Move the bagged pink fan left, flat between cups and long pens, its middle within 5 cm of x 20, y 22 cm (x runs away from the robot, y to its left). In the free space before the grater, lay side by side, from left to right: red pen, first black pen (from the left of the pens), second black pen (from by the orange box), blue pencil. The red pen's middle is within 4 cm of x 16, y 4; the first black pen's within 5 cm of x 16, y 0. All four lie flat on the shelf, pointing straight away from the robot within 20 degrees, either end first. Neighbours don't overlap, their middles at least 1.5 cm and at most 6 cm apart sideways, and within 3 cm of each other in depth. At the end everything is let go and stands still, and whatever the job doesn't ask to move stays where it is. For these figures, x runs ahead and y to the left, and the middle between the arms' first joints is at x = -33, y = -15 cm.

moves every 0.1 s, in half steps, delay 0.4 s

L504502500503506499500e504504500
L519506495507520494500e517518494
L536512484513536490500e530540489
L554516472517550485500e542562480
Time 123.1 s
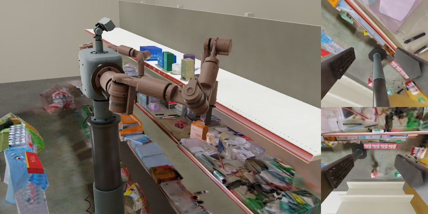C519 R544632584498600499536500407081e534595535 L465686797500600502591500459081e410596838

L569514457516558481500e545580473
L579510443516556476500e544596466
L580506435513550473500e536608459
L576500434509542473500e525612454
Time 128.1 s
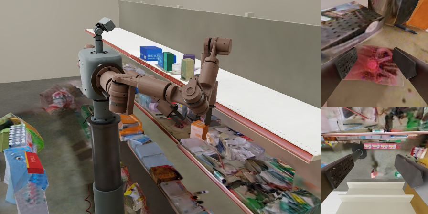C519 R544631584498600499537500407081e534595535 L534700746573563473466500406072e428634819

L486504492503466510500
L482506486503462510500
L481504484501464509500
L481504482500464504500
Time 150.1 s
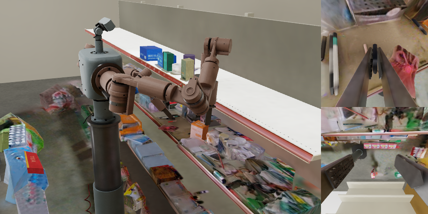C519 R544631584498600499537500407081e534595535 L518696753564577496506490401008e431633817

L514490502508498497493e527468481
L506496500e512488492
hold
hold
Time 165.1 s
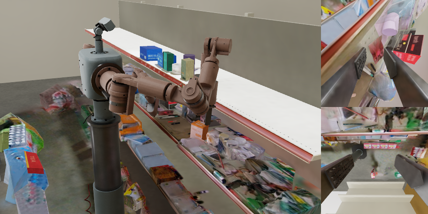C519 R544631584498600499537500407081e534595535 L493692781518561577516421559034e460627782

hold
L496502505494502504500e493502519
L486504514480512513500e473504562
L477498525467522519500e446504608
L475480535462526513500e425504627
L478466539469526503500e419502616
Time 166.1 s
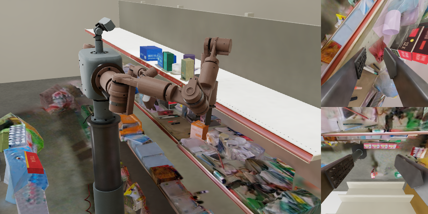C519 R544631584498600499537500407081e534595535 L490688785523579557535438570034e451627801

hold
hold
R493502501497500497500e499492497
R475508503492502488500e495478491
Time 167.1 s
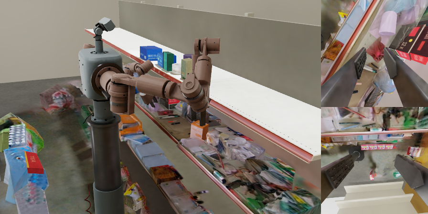C519 R538634584505600493534492406081e533592534 L488685788526582551539443572034e444627810

hold
R501508503496502500500e505502509
R507530509490510498500e515510528
R513558520483516495500e527524552
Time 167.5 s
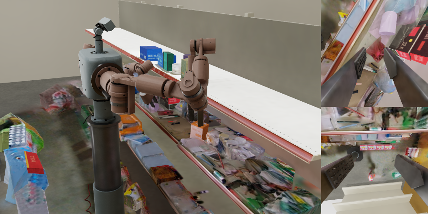C519 R537634584507599492534490407081e532590533 L488685788526582551539443572034e444627810

R516584530473520491500e534534576
R515602538469520485500e537544597
R515610543468518477500e533554610
R511610548471514469500e526560618
R507604552476508462500e516562621
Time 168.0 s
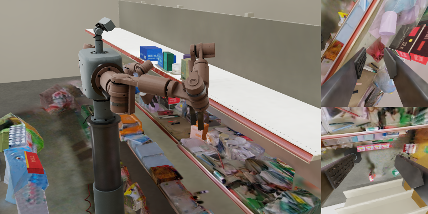C519 R539642586508598482524481405081e535594540 L488685788526582551539443572034e444627810

R503594557484502459500e505560616
R499580560492496460500e496556606
R497562557498492467500e490548589
R496544548502492475500e490536567
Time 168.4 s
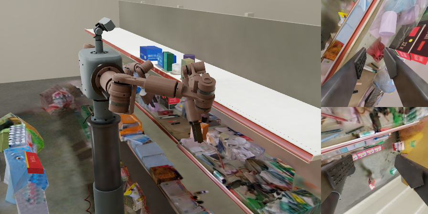C519 R543664594522589461503459409081e541604561 L488685788526582551539443572034e444627810

R496526531502494484500e492520542
R497510514500496494500e497508518
R499502504
hold
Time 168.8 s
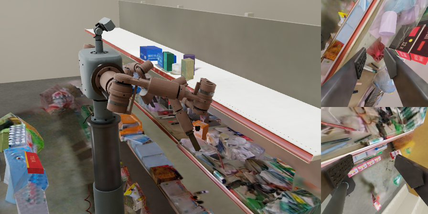C519 R543679605544578457491456411081e541614580 L488685788526582551539443572034e444627810

hold
hold
R506508511504508495500e497506507
R519530538516524483500e491524529
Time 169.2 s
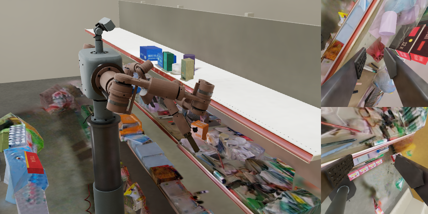C519 R543681608549576458491457410081e540617585 L488685788526582551539443572034e444627810

R537552564527542466500e479542552
R547566577531550454500e470554570
R548564573530548452500e463556571
R541550560524538456500e464550563
R526532538516524472500e473532541
R508514516506508490500e489514517
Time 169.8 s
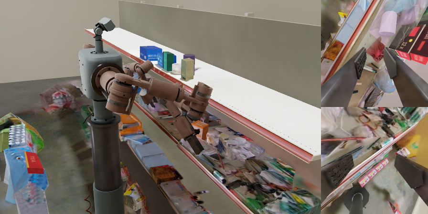C519 R549688617553573457463474411081e538621591 L488685788526582551539443572034e444627810

R499504504
hold
hold
hold
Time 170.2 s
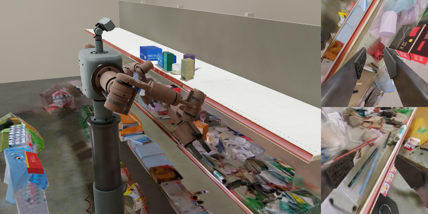C519 R557697627560565454439500421081e532630601 L488685788526582551539443572034e444627810

R499504502500502500484
R500510504500504500484
R499514504500506500477
R498514506500506500482
R498512506500508500476
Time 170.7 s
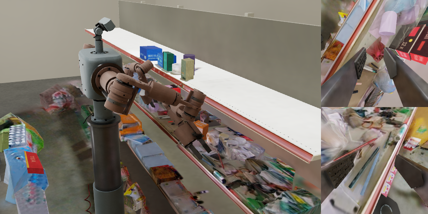C519 R557697627560565454439500421077e532630602 L488685788526582551539443572034e444627810

R498512506500510500481
R496510505500522500478
R496508505500534500483
R495508507500540500492
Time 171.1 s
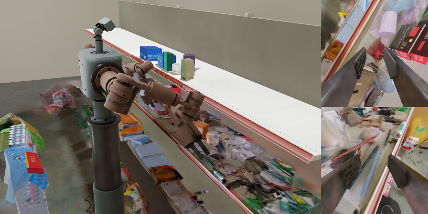C519 R557700628559564451436500423047e530632604 L488685788526582551539443572034e444627810

R493508506500540500500
R496510505500522500500
R497512503
R497512501
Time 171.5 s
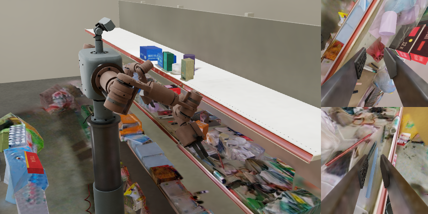C519 R556702628549564441423500437022e527633610 L488685788526582551539443572034e444627810

R500510500
R500506500499500502479
R500502500499500502479
R500500500500500500495
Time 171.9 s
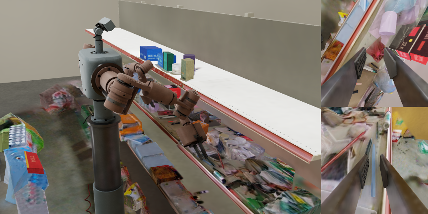C519 R556704629540564435415500448020e524633615 L488685788526582551539443572034e444627810

R500500500500500500495
R500500500502500501495
R500490500
R500482500
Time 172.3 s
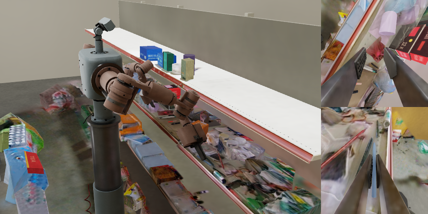C519 R556705629540564435415500448005e524634616 L488685788526582551539443572034e444627810

R502484501500484500495
R502488501500468500495
R503490499500462500495
R503488497498462499495
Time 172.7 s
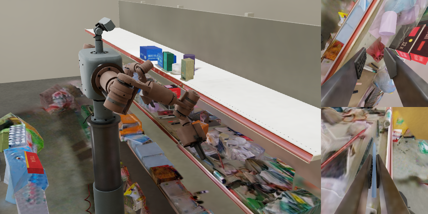C519 R555704630540565435415500447005e524633615 L488685788526582551539443572034e444627810

R503482497498468499495
R501476498500476500495
R501474498500486500495
R501476498500494500495
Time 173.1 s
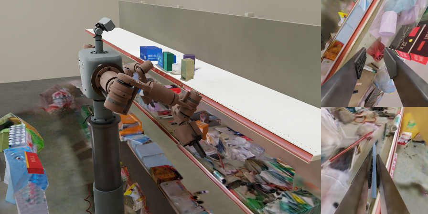C519 R555701631553565446428500430005e528633609 L488685788526582551539443572034e444627810

R503478499500496500495
R502478501500494500495
R500478500500494500495
R501478498500494500495
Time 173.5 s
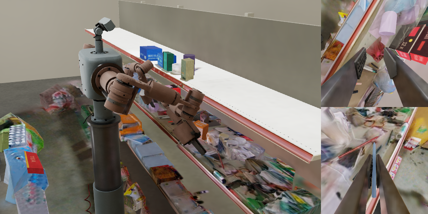C519 R556697631561565454439500420005e531630605 L488685788526582551539443572034e444627810

R501488498
R500496500
hold
hold
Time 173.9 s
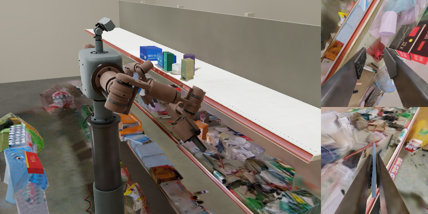C519 R556692631563565456443500418005e532628604 L488685788526582551539443572034e444627810

R498484579509474499495e496486526
R471432754525418493495e478456586
R471440711521434491495e481464574
R421406744521420485495e467452588
R402398739517414483495e464452583
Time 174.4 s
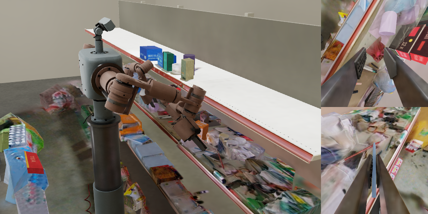C519 R556691633564565459446500416005e532626605 L488685788526582551539443572034e444627810

R428432648515450491495e477468551
R483484532503490497495
hold
hold
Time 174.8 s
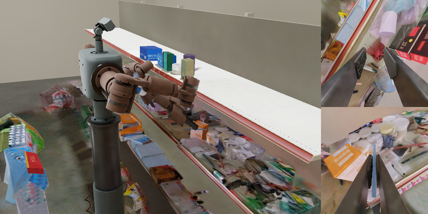C519 R546675681578562510500515401005e528619619 L488685788526582551539443572034e444627810

hold
hold
R497506514499498502495e497508503
R487526549500490504495e484530508
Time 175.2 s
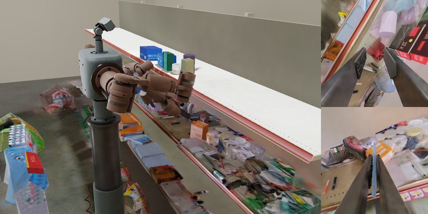C519 R540670692578559522514519403005e525616625 L488685788526582551539443572034e444627810

R477550588501484507495e469558513
R473568614501478509495e452578517
R473578621499476508495e441588517
R476584609496476505495e433586516
R477582588493478501495e434576514
R479570563494482500495e444558510
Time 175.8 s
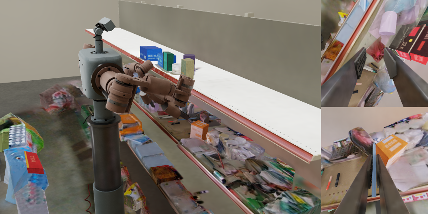C519 R538677704574561529522519404005e521623626 L488685788526582551539443572034e444627810

R484546534496488500495e464536505
R491520511e484516502
R497506501
hold
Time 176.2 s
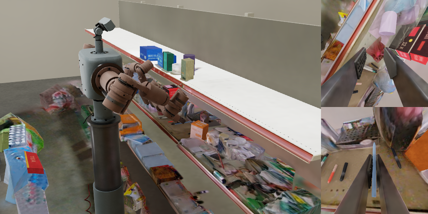C519 R534692725567563539538515409005e510638629 L488685788526582551539443572034e444627810

hold
hold
R500510500
R500520500
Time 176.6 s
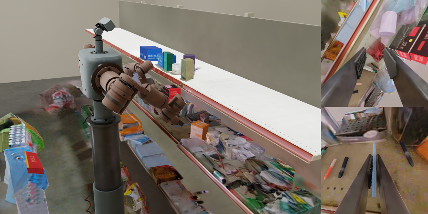C519 R533697728565564540541514410005e506643630 L488685788526582551539443572034e444627810

R500520500
R500520500
R500520500
R500512500e486516497
R500508500e486516497
R499510497
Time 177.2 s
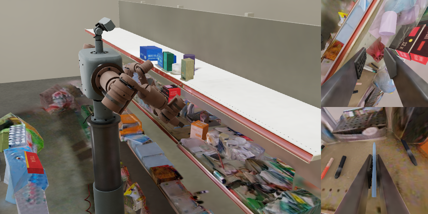C519 R533699728565564540541514410005e505644629 L488685788526582551539443572034e444627810

R498506499500500500517
R500502500500500500517
R500500500500500500509
hold
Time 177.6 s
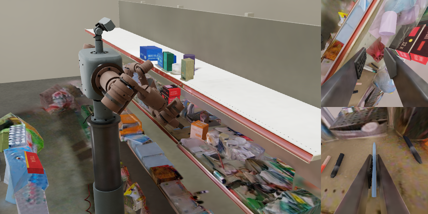C519 R533702729565564540541514410005e503646629 L488685788526582551539443572034e444627810

hold
hold
R500494500
R500486500
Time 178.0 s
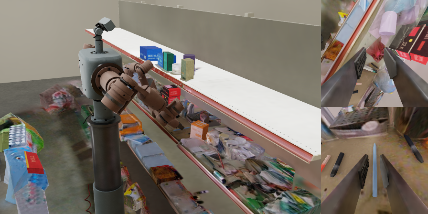C519 R532702729565564540542514410021e503646629 L488685788526582551539443572034e444627810

R500482500
R500480500
R500482500
R500482500e496504500
R500480500500500500506e496504500
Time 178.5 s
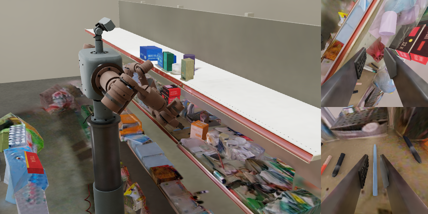C519 R532701729565564540542514410021e503646629 L488685788526582551539443572034e444627810

R500482500500502500506
R500490500
hold
hold
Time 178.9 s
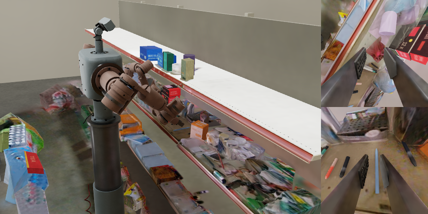C519 R532697729565564541542514410023e503645629 L488685788526582551539443572034e444627810

hold
R536502469493502497500e512508481
R599506410478508491500e528522451
R616508389476512490500e531524444
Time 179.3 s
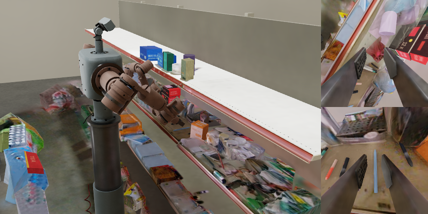C519 R533696728566564540541514410027e504646628 L488685788526582551539443572034e444627810

R564508433489508496500e518514466
R516504483
hold
hold
hold
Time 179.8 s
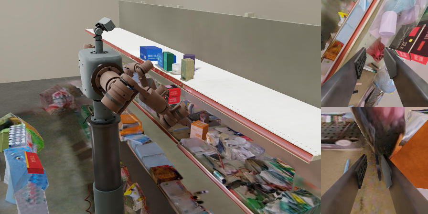C519 R549696714571564529537500407027e508648622 L488685788526582551539443572034e444627810

R499508502500492500500
R497516503500484500500
R498520499500482500500
R498520499500482500500
R501524498500490500500
R503526497
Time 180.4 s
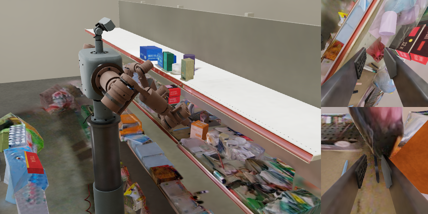C519 R549696714570564532541501409027e509649620 L488685788526582551539443572034e444627810

R501520498
R500512500
R500506500500500500473
R500502500500500500473
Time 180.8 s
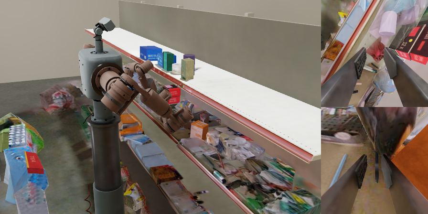C519 R548700714566564539550501413027e512651614 L488685788526582551539443572034e444627810

R500500500500500500493
R501502498500500500494
R500502500500500500494
R491498494
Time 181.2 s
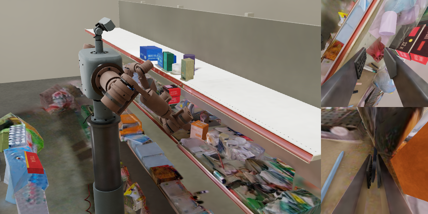C519 R548703714566564539550501413007e511652614 L488685788526582551539443572034e444627810

R482498491
R484498491
R487498490
R486498492
R486500492
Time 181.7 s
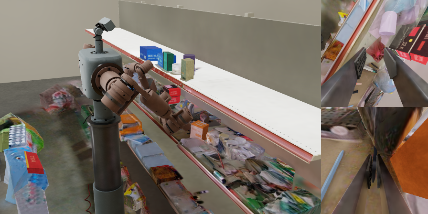C519 R547703713566564538550501413006e511652613 L488685788526582551539443572034e444627810

R490500494
R495488496
R500476500
R502470501
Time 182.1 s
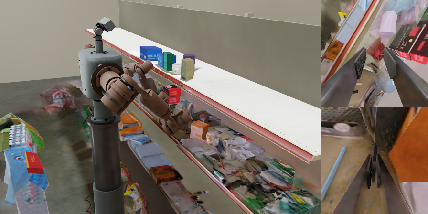C519 R544702712566564538550501413006e511653612 L488685788526582551539443572034e444627810

R500470500
R500480500
R500492500
hold
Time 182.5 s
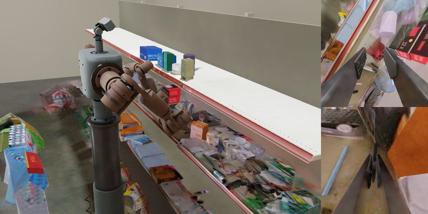C519 R543700711566564538550500413006e511653612 L488685788526582551539443572034e444627810

hold
hold
R493500519504498501494e495500507
R471502562514494508494e484502519
